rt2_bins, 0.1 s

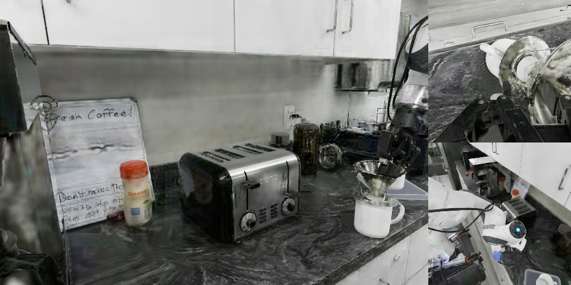R 372 -201 147, 11 42 -90, 24 87 43, 42. Camera 143 516 375, 78 -59 -21, -61 -79 -3

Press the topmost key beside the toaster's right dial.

0 127 124 143 126 129 129 134
